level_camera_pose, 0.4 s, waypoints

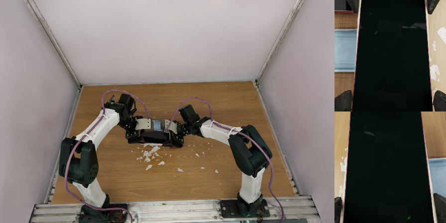R -27 865 439, -79 62 -1, 0 2 100, 76. L -130 834 438, 45 89 0, 4 -2 -100, 71. Camera 952, -1 82 57, 100 2 0
R493716360421562499500502600076 L467709359545589500504498400071

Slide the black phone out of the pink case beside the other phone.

R496717360426567499500501600036 L459705359552585499503498400031
